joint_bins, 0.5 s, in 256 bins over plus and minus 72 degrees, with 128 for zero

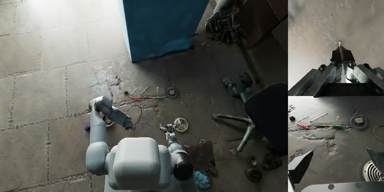R joints -115 72 28 122 11 -13 3, 296 -216 228, 80 11 -59, 14 -99 2, 101. L joints -14 -80 127 -89 -47 24 5, 277 130 22, -2 0 -100, -88 47 1, 3. Camera 77 -24 1554, 33 0 -94, 0 -100 0

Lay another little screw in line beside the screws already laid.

128 128 128 128 128 128 128 255 122 111 147 128 106 114 117 0
